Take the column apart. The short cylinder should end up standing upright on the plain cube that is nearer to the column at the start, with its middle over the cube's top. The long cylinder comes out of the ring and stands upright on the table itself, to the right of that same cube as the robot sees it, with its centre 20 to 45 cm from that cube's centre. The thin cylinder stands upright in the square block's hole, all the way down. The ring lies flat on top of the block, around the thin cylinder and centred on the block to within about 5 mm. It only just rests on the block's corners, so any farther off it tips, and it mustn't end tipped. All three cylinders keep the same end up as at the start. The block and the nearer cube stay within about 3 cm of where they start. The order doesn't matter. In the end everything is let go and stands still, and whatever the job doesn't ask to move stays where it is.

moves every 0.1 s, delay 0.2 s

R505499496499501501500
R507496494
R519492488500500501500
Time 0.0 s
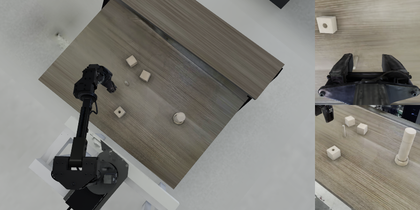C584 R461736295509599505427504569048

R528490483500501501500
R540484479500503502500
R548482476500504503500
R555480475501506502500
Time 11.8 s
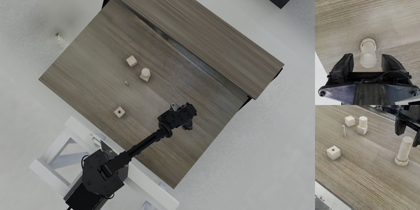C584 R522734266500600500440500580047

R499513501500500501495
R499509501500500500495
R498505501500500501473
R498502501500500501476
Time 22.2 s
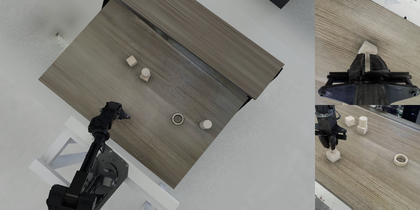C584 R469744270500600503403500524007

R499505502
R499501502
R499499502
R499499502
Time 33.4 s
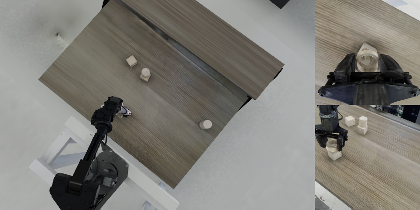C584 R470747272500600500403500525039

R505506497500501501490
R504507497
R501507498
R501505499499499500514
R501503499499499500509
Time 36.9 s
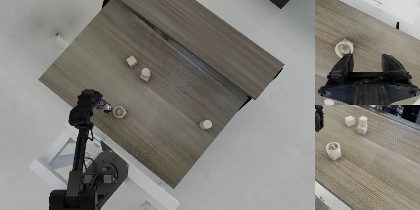C584 R456732274501600498403501525047

hold
hold
hold
hold
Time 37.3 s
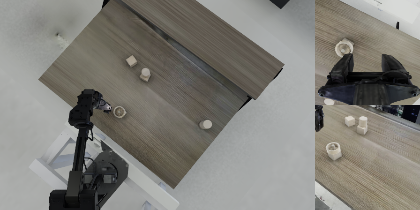C584 R456731274501600498403501525047

hold
hold
hold
hold
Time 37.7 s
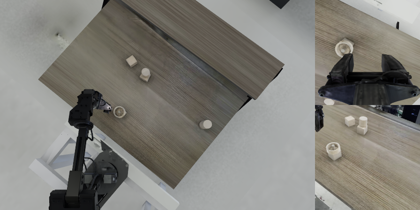C584 R456731274501600498403501525047

done
